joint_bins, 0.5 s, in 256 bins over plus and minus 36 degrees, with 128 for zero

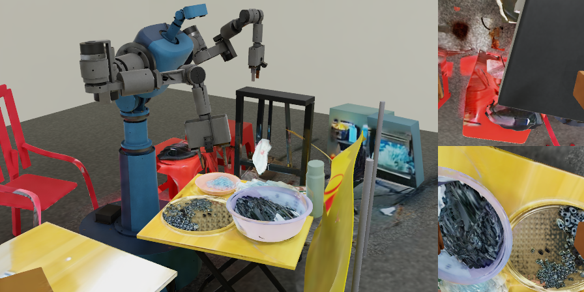R joints 36 28 -112 -96 -83 -57, 390 -382 308, 19 2 -98, -94 -29 -18, 68. L joints -64 8 -114 -108 115 -37, 276 490 410, -2 -1 -100, 1 -100 1, 68. Camera 905 -1736 895, -32 88 -34, 94 35 0

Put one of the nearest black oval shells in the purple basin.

104 147 140 130 130 219 255 128 128 128 128 128 128 255
